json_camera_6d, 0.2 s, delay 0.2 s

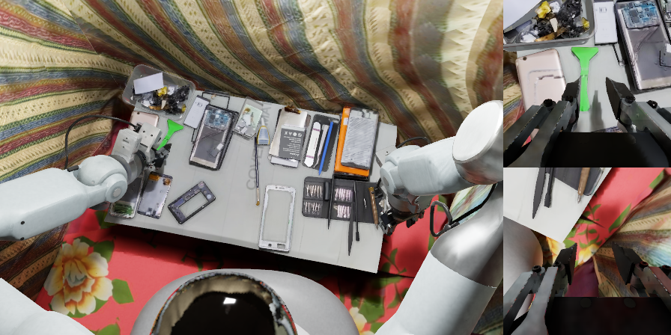R 338 143 1261, 17 46 87, 92 -40 4, 44. L -219 -62 1371, 27 -29 92, 88 45 -12, 30. Camera 1369, -1 -23 -97
{"right": {"position": [0.338, 0.143, 1.261], "rotation": [-0.362, -0.794, 0.488, 0.917, -0.397, 0.035], "gripper": 0.044}, "left": {"position": [-0.219, -0.062, 1.371], "rotation": [0.380, -0.845, -0.376, 0.884, 0.451, -0.119], "gripper": 0.030}}

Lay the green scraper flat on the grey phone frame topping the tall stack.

{"right": {"position": [0.338, 0.143, 1.261], "rotation": [-0.362, -0.794, 0.487, 0.917, -0.397, 0.035], "gripper": 0.045}, "left": {"position": [-0.229, -0.066, 1.381], "rotation": [0.384, -0.836, -0.393, 0.881, 0.459, -0.114], "gripper": 0.030}}
